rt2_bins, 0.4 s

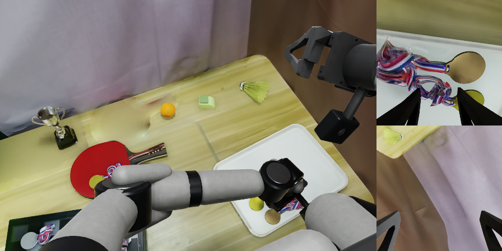R 277 -256 449, 79 3 -61, 30 85 43, 89. L 198 -249 24, 0 0 -100, -24 97 0, 41. Camera 19 72 825, 50 -22 -84, -40 -92 0

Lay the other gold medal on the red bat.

0 128 128 128 128 128 128 2 127 128 122 129 128 127 177
